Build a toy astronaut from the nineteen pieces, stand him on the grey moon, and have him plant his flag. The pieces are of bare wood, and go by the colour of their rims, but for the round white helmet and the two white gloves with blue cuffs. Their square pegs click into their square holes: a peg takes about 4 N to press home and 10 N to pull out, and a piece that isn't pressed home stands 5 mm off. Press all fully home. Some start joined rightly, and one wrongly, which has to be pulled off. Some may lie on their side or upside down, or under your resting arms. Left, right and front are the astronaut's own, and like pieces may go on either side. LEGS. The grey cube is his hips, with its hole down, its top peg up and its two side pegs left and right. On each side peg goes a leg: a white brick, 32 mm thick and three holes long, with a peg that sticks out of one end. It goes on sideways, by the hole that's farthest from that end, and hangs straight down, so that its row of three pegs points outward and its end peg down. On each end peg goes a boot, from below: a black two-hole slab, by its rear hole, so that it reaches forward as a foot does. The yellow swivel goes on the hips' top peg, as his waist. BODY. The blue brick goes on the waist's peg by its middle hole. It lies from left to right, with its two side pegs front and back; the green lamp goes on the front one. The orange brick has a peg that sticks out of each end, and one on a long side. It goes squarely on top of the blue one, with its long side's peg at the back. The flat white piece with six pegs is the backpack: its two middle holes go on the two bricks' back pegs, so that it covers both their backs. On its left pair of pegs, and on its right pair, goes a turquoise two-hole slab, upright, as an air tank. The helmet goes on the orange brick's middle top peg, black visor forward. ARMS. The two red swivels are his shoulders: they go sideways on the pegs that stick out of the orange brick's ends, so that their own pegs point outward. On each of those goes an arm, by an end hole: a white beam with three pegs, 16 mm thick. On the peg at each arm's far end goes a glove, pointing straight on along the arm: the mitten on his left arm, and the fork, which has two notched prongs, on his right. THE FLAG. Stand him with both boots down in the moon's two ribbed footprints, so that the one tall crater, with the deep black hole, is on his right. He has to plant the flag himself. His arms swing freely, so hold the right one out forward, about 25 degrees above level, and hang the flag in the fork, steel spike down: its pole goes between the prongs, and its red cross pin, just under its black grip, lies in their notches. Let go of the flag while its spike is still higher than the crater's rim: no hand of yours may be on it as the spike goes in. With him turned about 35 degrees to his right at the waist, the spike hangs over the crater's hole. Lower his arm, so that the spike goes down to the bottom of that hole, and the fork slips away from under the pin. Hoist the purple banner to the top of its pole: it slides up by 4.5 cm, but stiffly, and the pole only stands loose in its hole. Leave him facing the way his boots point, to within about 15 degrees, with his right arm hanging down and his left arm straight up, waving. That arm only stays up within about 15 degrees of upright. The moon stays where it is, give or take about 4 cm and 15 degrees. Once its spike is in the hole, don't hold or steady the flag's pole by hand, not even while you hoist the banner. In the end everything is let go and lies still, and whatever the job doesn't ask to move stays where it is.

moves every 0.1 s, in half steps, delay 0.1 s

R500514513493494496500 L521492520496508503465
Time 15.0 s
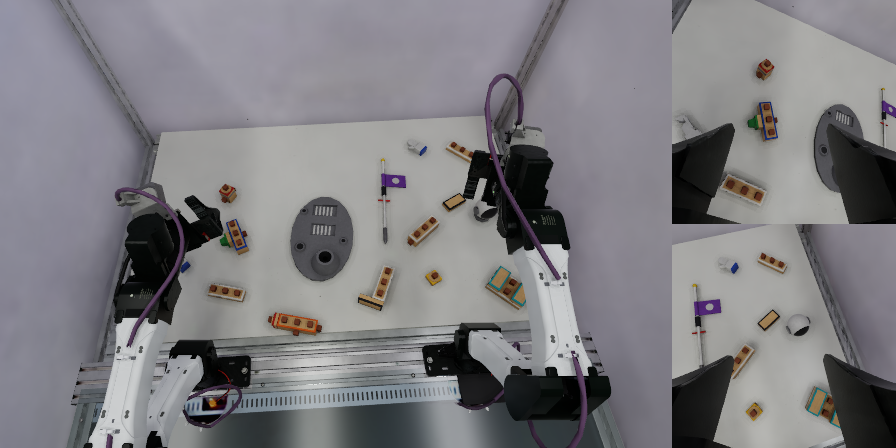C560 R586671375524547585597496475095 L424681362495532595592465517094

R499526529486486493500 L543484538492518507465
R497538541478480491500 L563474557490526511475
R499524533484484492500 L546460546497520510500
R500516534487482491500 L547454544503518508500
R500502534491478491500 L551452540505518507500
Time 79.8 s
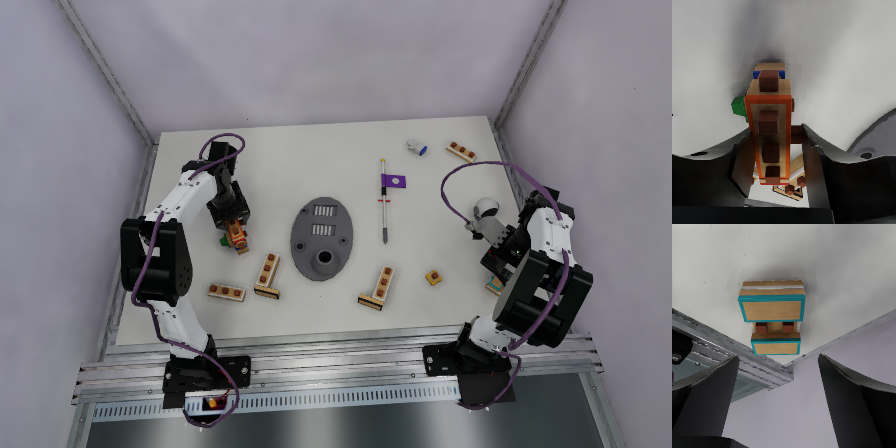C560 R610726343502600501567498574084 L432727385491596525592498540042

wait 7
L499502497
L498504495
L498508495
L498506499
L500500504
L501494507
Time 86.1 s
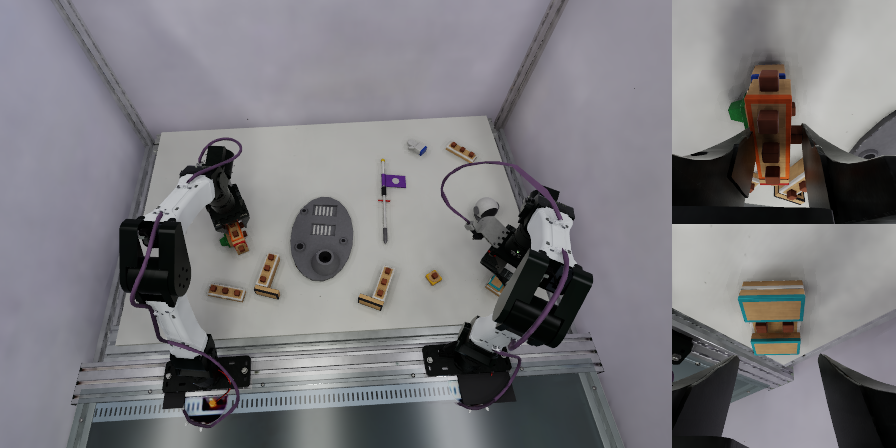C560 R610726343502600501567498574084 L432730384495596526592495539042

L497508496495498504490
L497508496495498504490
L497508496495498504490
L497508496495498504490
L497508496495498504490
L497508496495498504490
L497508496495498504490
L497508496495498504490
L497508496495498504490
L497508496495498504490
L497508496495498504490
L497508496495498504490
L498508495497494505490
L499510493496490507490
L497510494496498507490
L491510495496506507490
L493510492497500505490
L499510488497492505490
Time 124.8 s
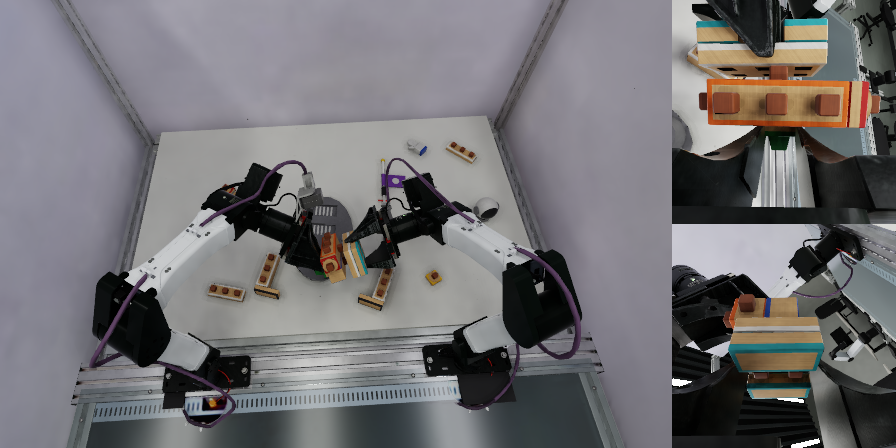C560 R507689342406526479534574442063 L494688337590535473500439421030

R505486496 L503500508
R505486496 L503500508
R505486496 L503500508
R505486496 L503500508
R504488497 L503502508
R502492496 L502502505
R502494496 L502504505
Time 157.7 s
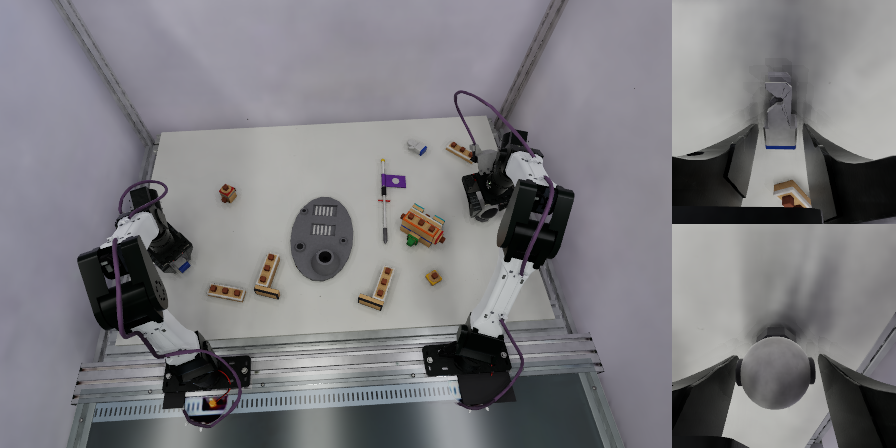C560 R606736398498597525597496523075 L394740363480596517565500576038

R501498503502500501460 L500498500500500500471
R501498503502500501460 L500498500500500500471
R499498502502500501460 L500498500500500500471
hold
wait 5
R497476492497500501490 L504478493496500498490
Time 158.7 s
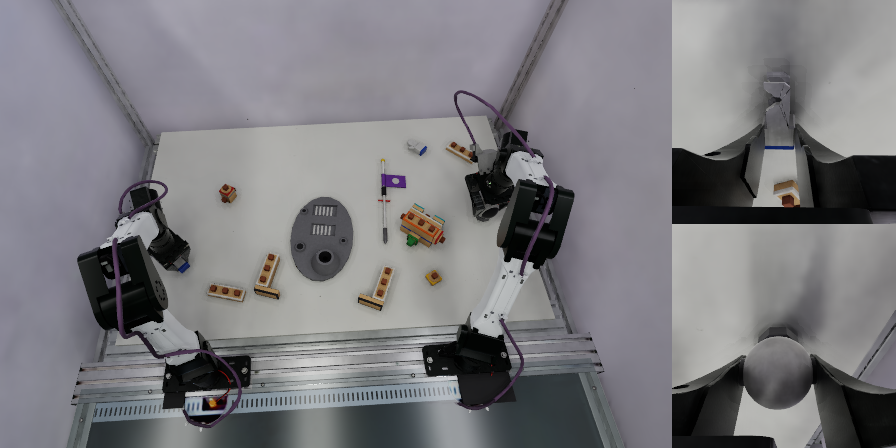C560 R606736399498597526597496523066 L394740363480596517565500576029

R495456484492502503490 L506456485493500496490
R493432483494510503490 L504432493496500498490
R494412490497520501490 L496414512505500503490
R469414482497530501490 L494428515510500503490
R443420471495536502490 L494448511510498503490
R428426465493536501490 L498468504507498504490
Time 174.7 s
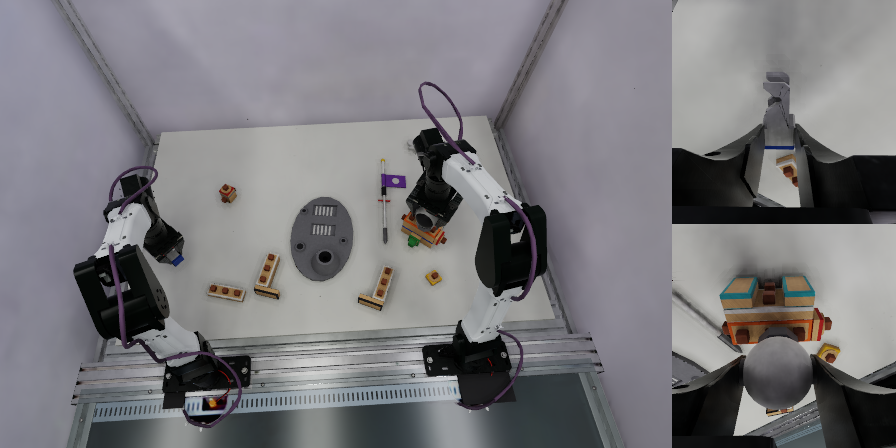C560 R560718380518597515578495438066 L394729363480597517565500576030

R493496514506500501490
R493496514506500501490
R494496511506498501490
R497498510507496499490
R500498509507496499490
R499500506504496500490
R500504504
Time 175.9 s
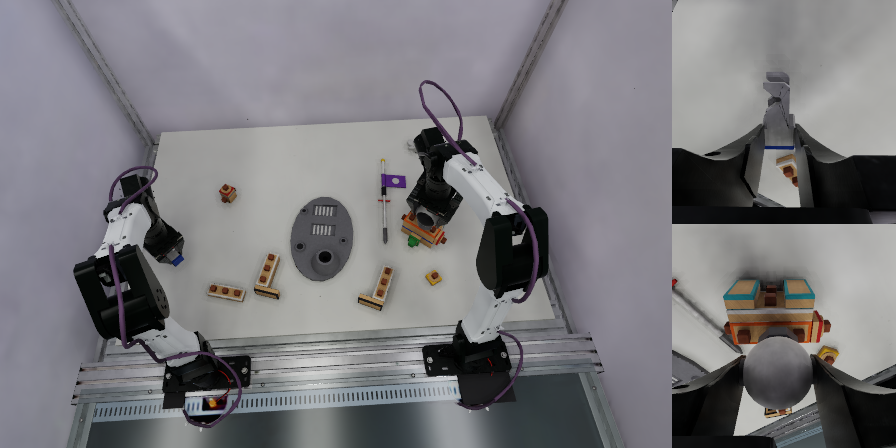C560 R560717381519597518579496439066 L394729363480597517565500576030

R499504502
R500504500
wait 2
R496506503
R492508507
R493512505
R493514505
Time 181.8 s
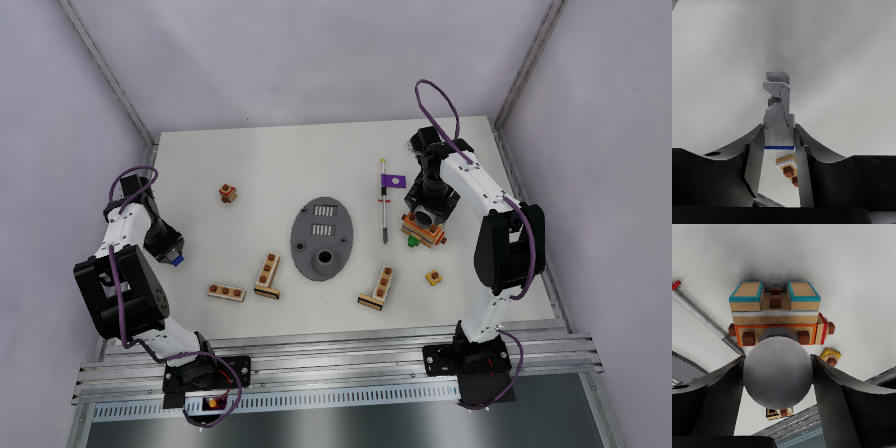C560 R559718382520596518580495440066 L394729363480597517565500576030

R494494499
R495492497
R495492497
R495490497
R496490498
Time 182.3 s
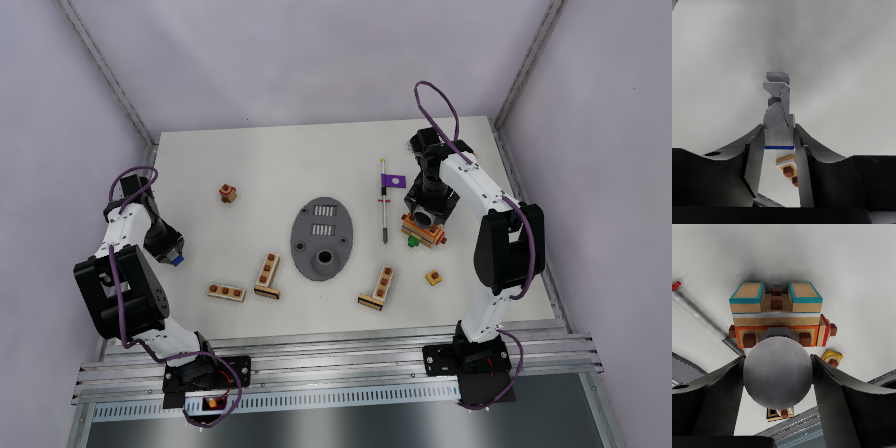C560 R559718383519597518580495440066 L394729363480597517565500576030

R496490498
R499490497
R499490497
R499490497
R499490497
R499492497
R501492498
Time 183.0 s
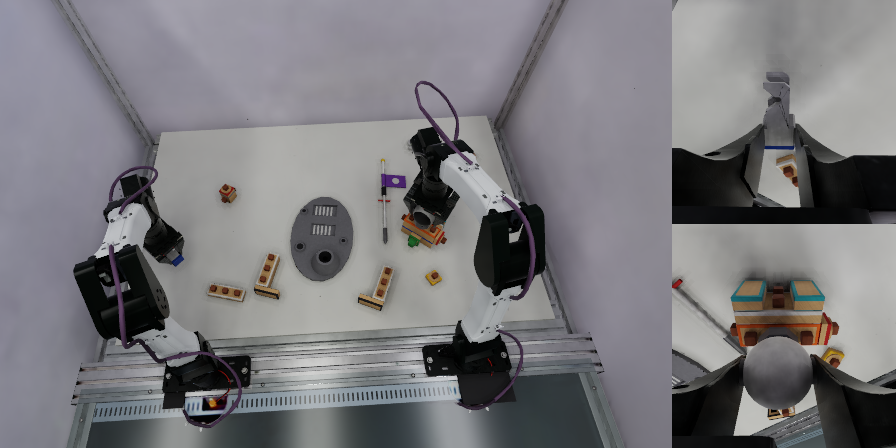C560 R558718382518597518580497440066 L394729363480597517565500576030

R503496499
hold
R503500499
hold
hold
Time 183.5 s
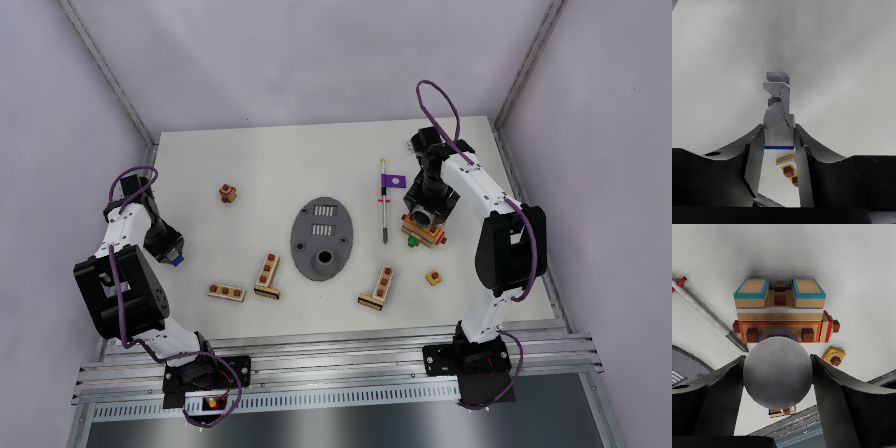C560 R558717382517597519580498440066 L394729363480597517565500576030

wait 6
R504504502
R506508501
R505510503
R504514502
R504514505
R504516505
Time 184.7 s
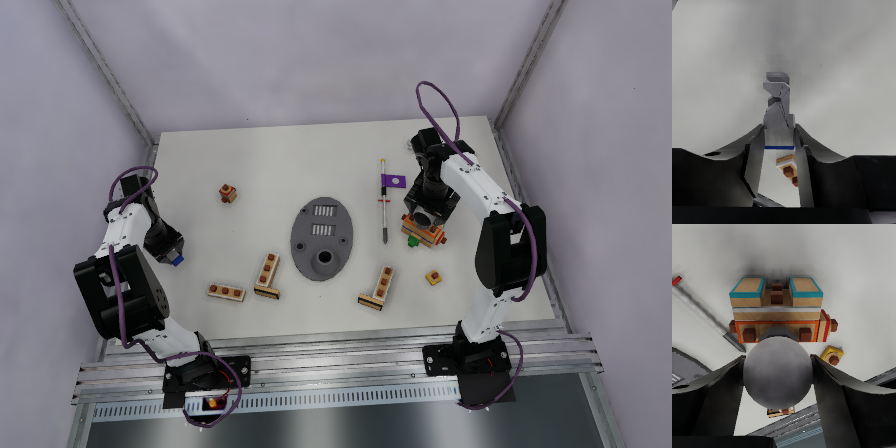C560 R558718382518597518580497440066 L394729363480597517565500576030

R503512506
R503512506
R503512506
R503512506
R503512506
R503512506
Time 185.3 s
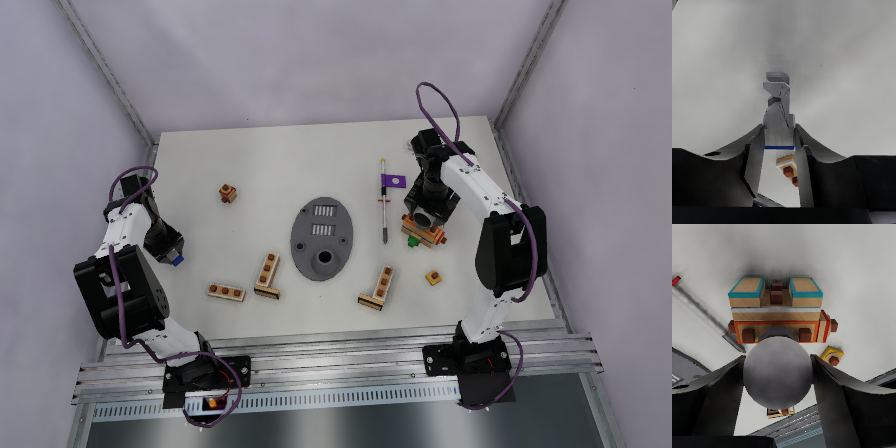C560 R558718381518597518580497439066 L394729363480597517565500576030

R502512505
R502512505
R500512504
R500512504
R498512504
R500512504
R500512504
R499510511498496499490
R499510515499492497490
R505510516501500498490
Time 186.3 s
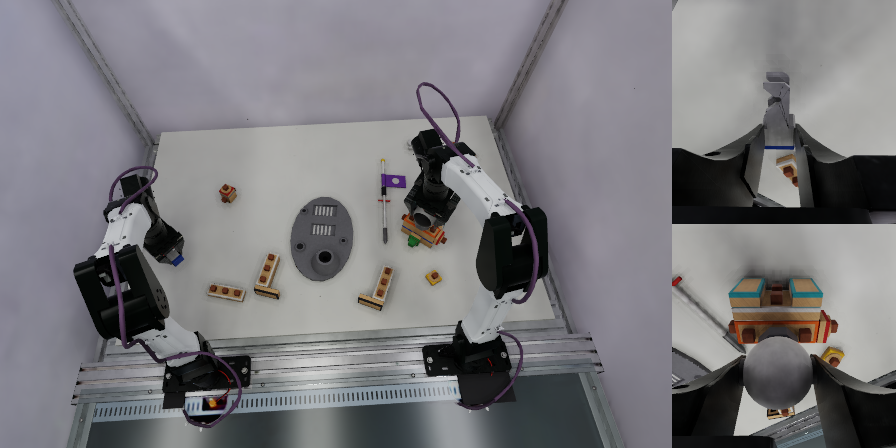C560 R558718381517597519580497440066 L394729363480597517565500576030

R511510514501510498490
R504510518501502498490
R499510520501494498490
R503510515501502498490
R507510513501510498490
R505510512501506498490
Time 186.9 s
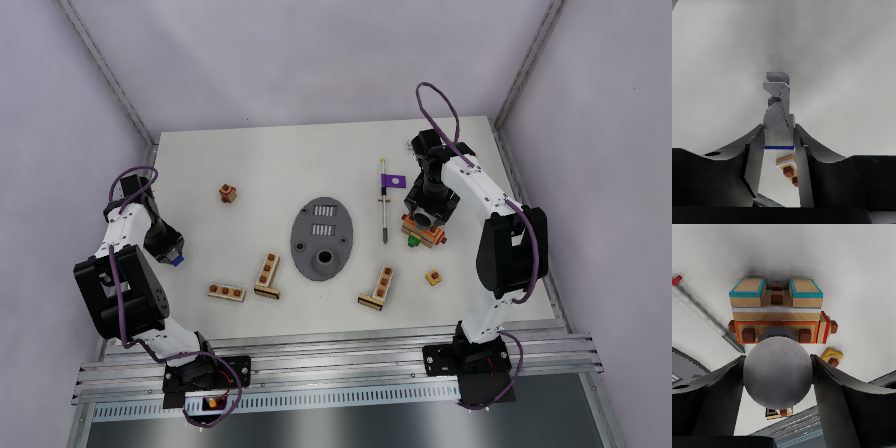C560 R558718382517597519580497441066 L394729363480597517565500576030

R503510513501502498490
R503510513
R503510513
R503510513
R503510513
R503510513
R503510513
R503510513
R503510513
R503510513
R503510513
R503510513
R503510513
R503508513
R501492507498502499490
R499474502
R503468508
R504462513
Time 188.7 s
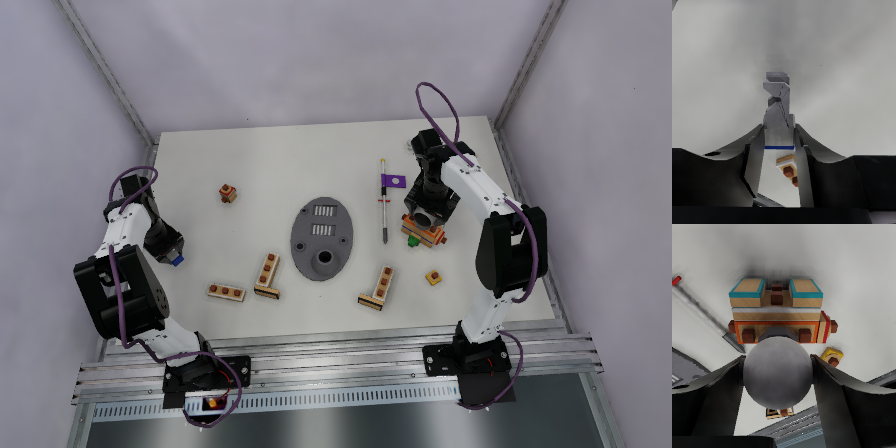C560 R558718382518597519580497440066 L394729363480597517565500576030

R505470507
R505478498
R505490491
R503490490
R503496490
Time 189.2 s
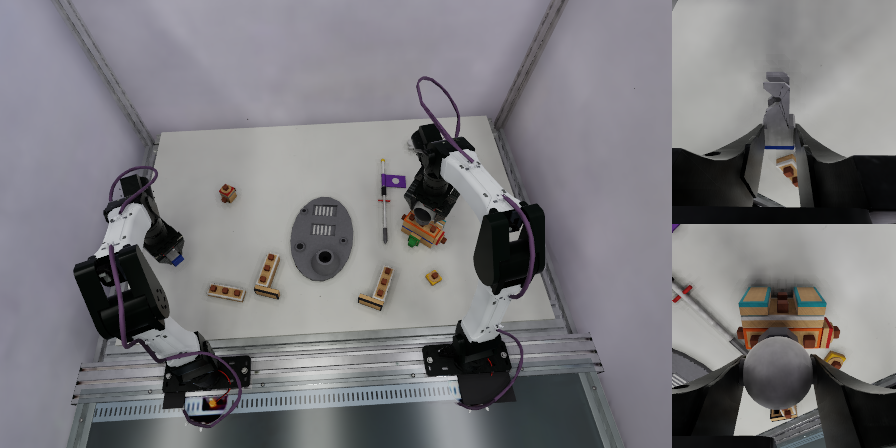C560 R559717385518596520580497440066 L394729363480597517565500576030

R503502490
R503502490
R504500488
R504496488
R504494488
R504494488
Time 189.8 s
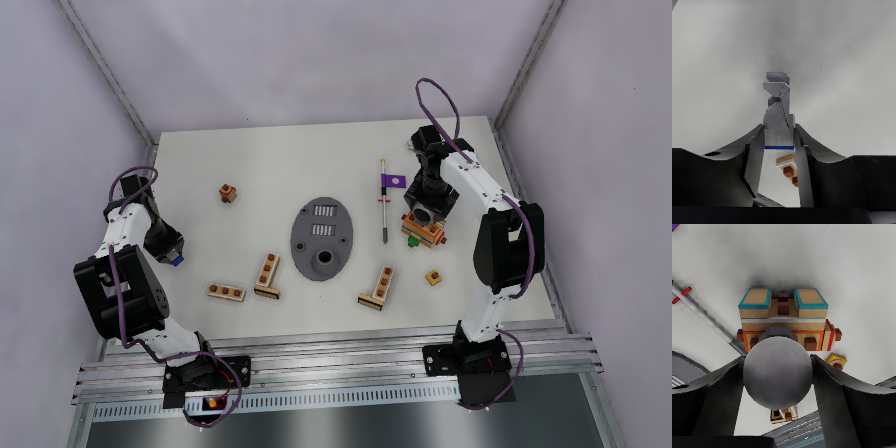C560 R559718385518596520580498439066 L394729363480597517565500576030

R504494488
R504494488
R504494488
R502494488
R503494490
R502494492
R502494492
R502494492
R500494496
R496492503
R495492504
R495494504
R495494504
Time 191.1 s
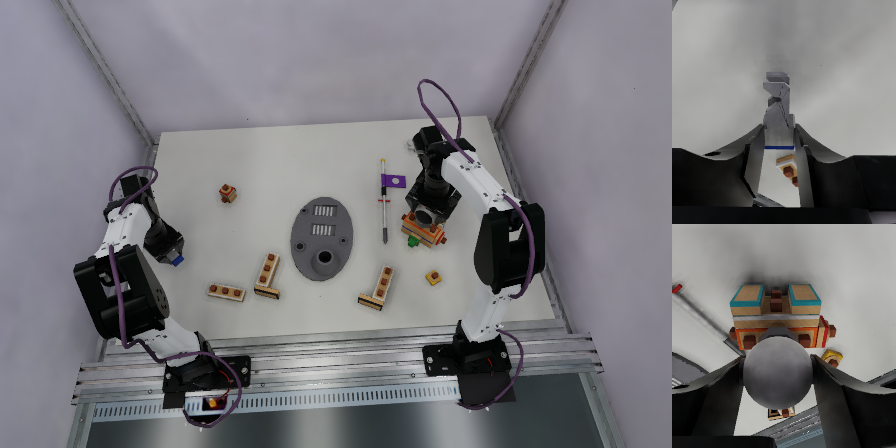C560 R560718383518597517579496439066 L394729363480597517565500576030

R495494506
R496494507
R495498504
R496504503500500500490
R496508500
R496510498
R498512499
R496512498
R498512499
R498512499
R498512499
R496512498
R498512499
R498512499
R498512499
R498512499
R498512499
R498510499
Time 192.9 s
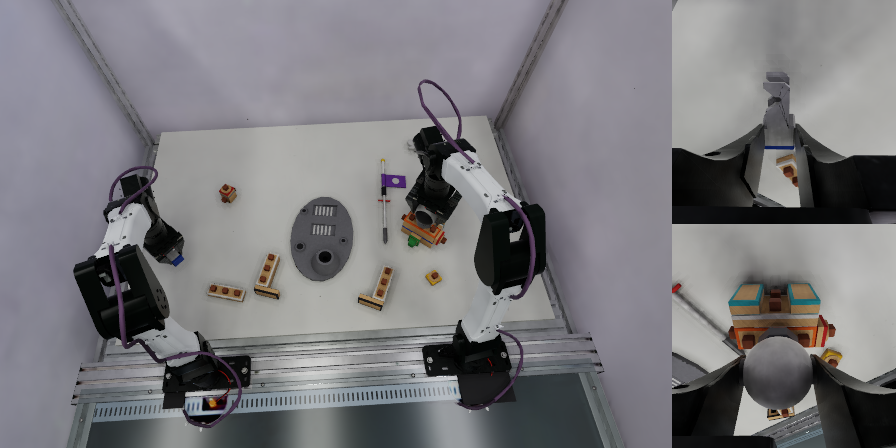C560 R560718383518597517579496439066 L394729363480597517565500576030

R498510499
R498510499
R495510497500494500490
R492510498501490503490
R490510502501498503490
R488510505499506502490
R488510501496500503490
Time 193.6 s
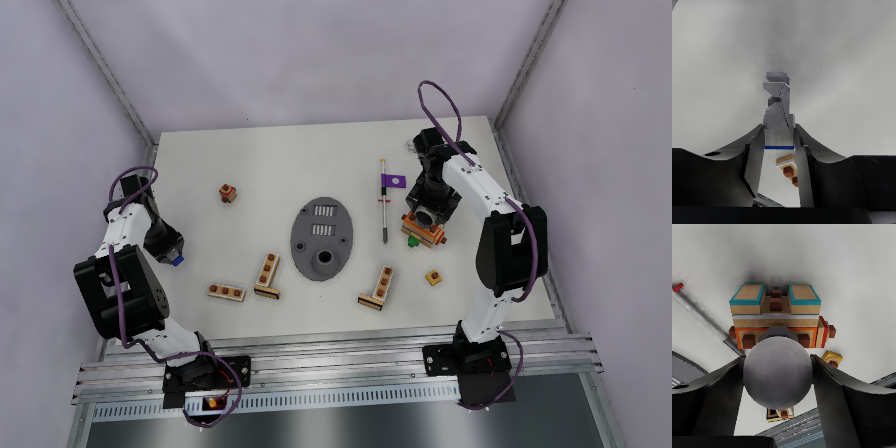C560 R560718383518596520580497440066 L394729363480597517565500576030

R488510496496492503490
R488510501496498503490
R491510504498508504490
R492510503498504504490
R493510501497500505490
R493512501
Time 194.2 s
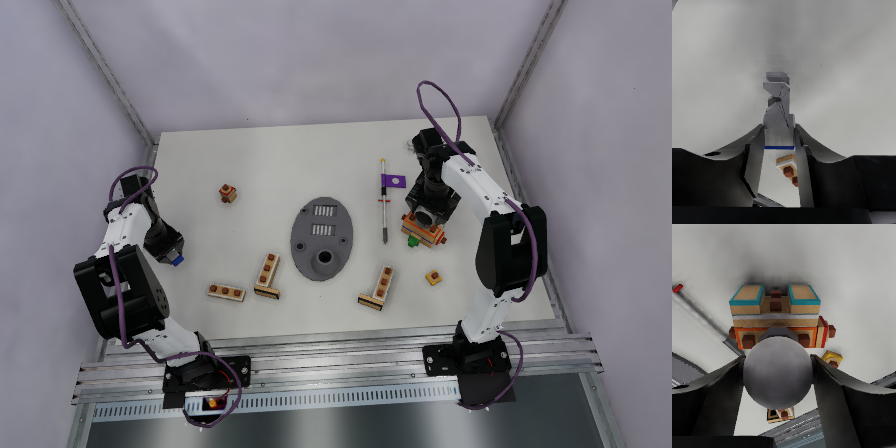C560 R560718383519596520579497439066 L394729363480597517565500576030

R493512501
R493510501
R493512501
R493510501
R493510501
R493510501
R493512501
R493510501
R495510502
R496506503
hold
R499494502
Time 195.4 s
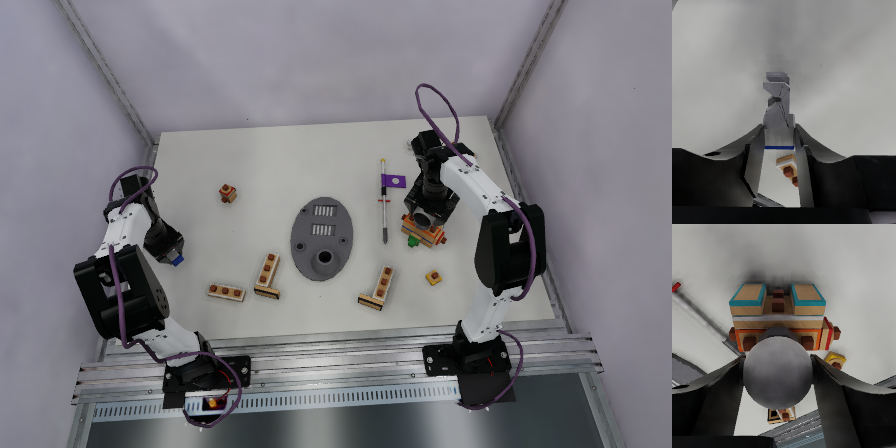C560 R559720383518597519580497439066 L394729363480597517565500576030

R499494502
R499494502
R499494502
R497494501
R497494501
R497494501
R499494502
R499494502
R499494502
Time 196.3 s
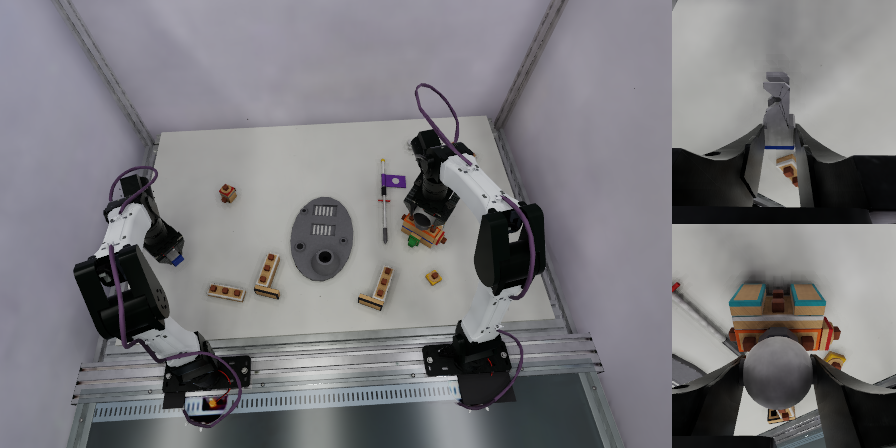C560 R559720383518597518580497440066 L394729363480597517565500576030

R499494502
R499494502
R501494503
R503494504
R505508498500500496490
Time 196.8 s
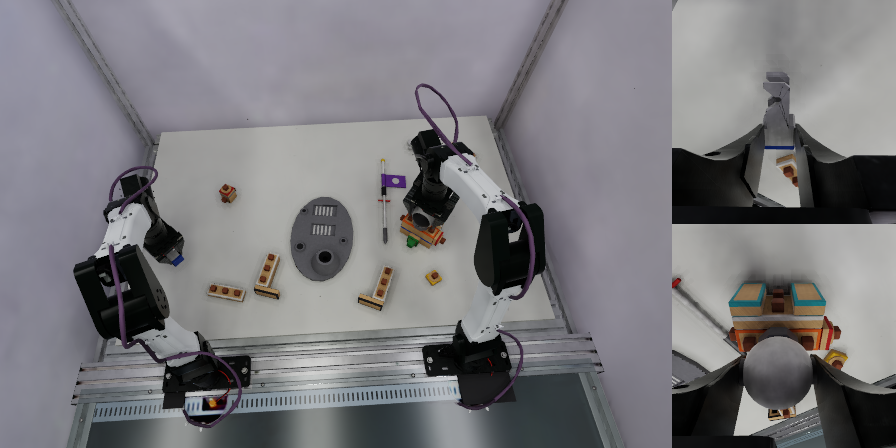C560 R558720382516597518580498440066 L394729363480597517565500576030

R505520494499502493490
R505522494499502493490
R510528489497502494490
R510534485493502492490
R511534483493502492490
R510534485493502492490
R510534485493502492490
R510526489497502494490
R509518496501502494490
R507514499503502495490
R508508502505502494490
R508508502505502494490
R508508502505502496490
R508508502505502496490
R508508502505502494490
R508508502505502494490
R508508502505502496490
R508508502505502496490
R508508502503502495490
R506506501503502495490
R506504501
R506502501
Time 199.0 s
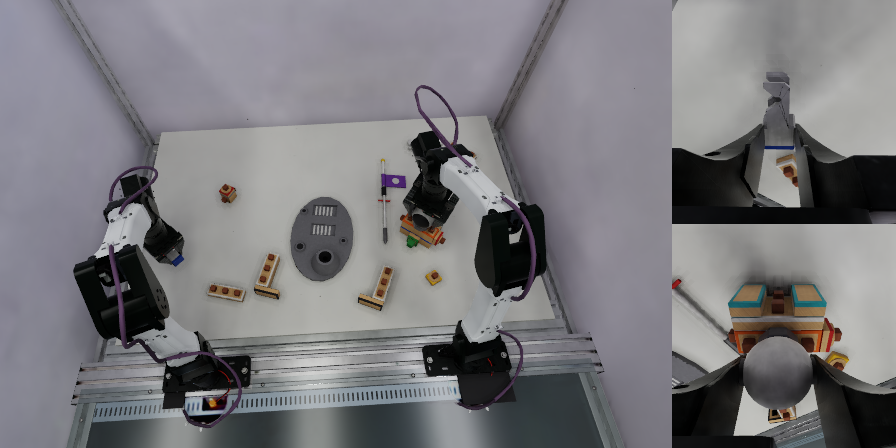C560 R558721382516597519580498440066 L394729363480597517565500576030

R506502501
R505502503
R506502501
R506502501
R505502503
R504502502
R504502502
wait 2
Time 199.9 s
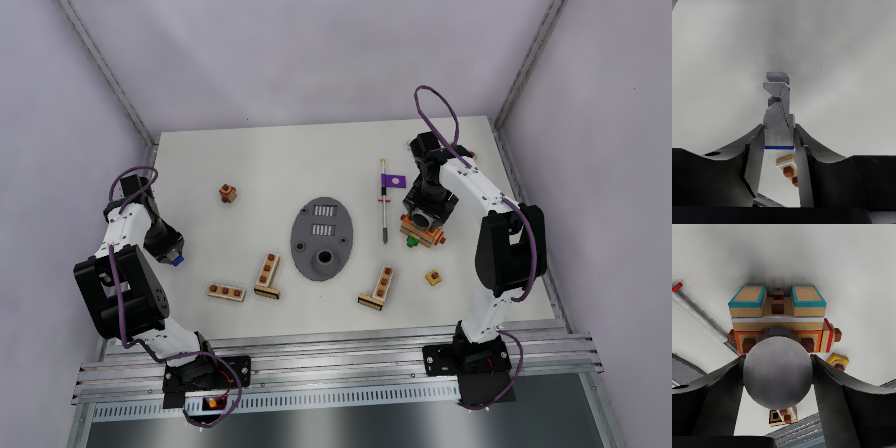C560 R558721383518596520579498439066 L394729363480597517565500576030

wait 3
R502502492496500498522 L513498496496516498490
R505502487494502499522 L528496490495532497490
R500480482494502499520 L539496482492546498490
R487460473493500505500 L549494476491556495490
R477436479496498507500 L550492469491560495490
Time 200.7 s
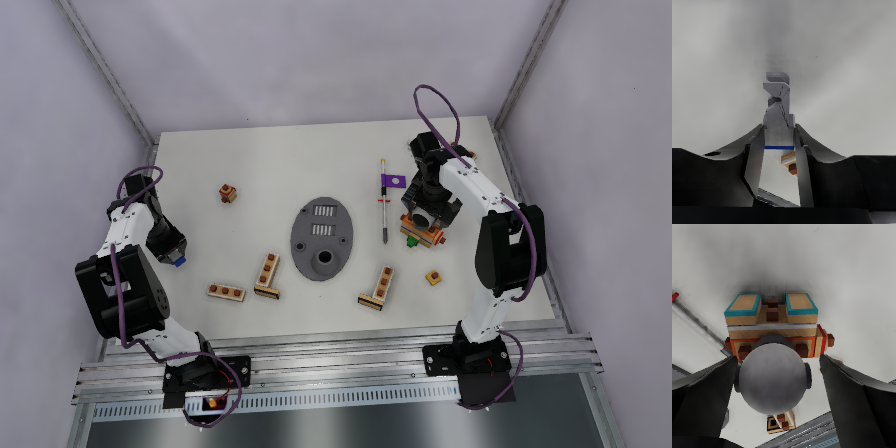C560 R561720383523595521579494438087 L396729362482597517574502567030

R475414492504496509500 L547488470491562495490
R484408519517494506500 L544488471493560496490
R495414536525492504500 L544490471491560495490
R500430527522492505500 L534492473494546495490
R503444547522492505500 L531492475494542495490
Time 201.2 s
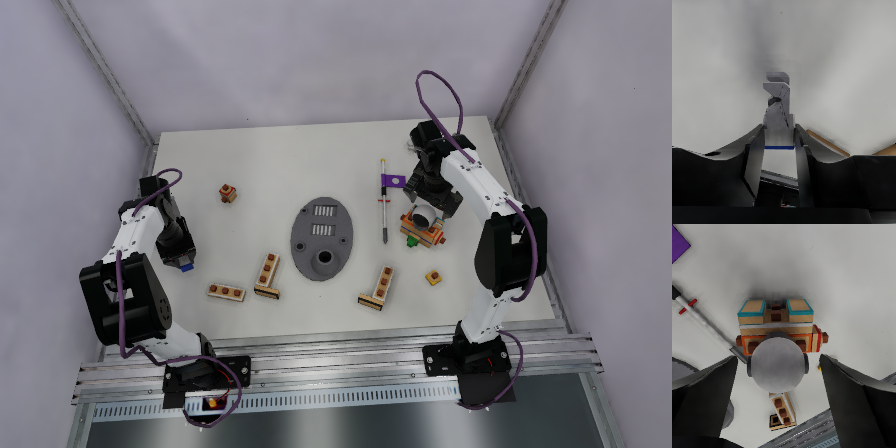C560 R561712387527593526579495438087 L403728358488598516592505538030

R503456564525492504500 L530492477496540495490
R503462576527494505500 L532492478496540495490
R509480588524494501500 L534492477496540495490
R511496591520494501500 L533492476497540494490
R511500596520492501500 L531494475497538494490
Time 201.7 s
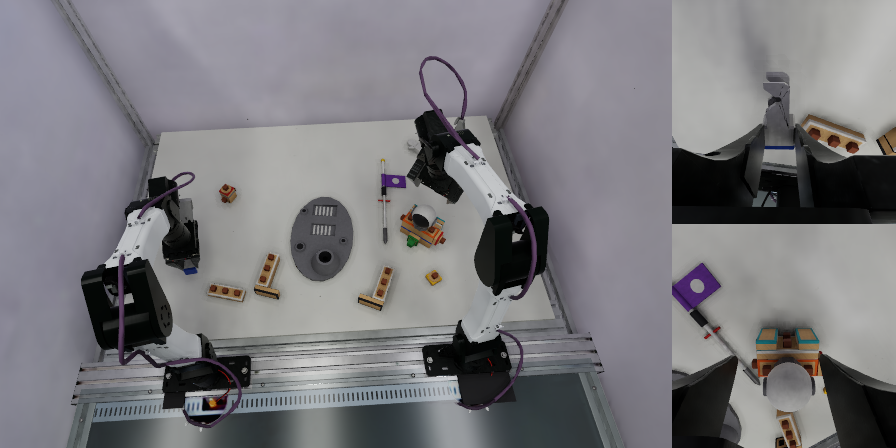C560 R565708396530588538579499439087 L407728356492598516598505519030

R515498598522492500500 L531494475497540494490
R516494600525492499500 L531494475497540494490
R517492601526494498500 L530494477497538494490
R520494605526494498500 L530494477497538494490
R524496602524494497500 L530494477497538494490
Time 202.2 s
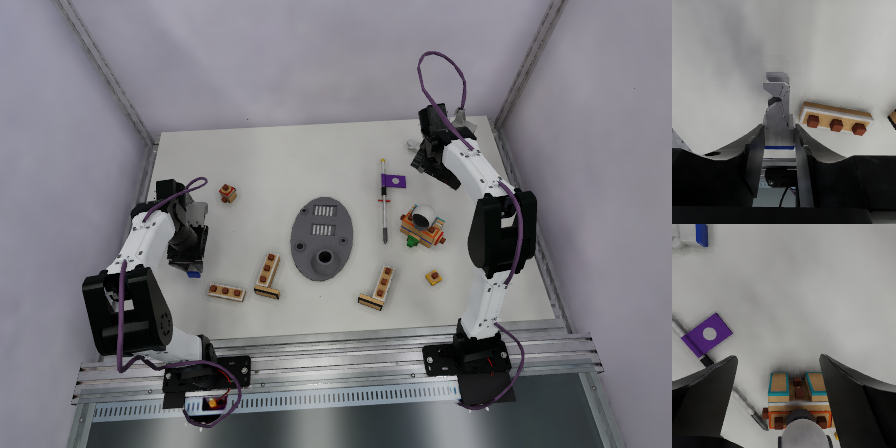C560 R571714413537581546579498438087 L411727353497599515600504495030

R525496601524494497500 L529494474497538494490
R530496599524494497500 L529496474497538494490
R532494600525494495500 L529496474497538494490
R533494598525496495500 L528496476497538494490
R535496597526496493500 L528496476497538492490
